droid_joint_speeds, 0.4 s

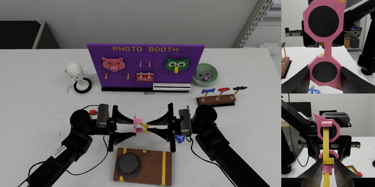R joints 27 76 53 17 -64 -3, 238 -21 265, 2 100 -1, 100 -2 0, 16. L joints -24 73 43 35 67 0, 240 33 241, -3 -100 1, -100 3 0, 38. Camera 5 0 908, 49 1 -87, 1 -100 -1

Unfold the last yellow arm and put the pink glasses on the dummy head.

[-0.16, -0.09, 0.26, -0.40, -0.16, -0.05, 0.85, 0.00, 0.00, 0.00, 0.00, 0.00, 0.00, 1.00]
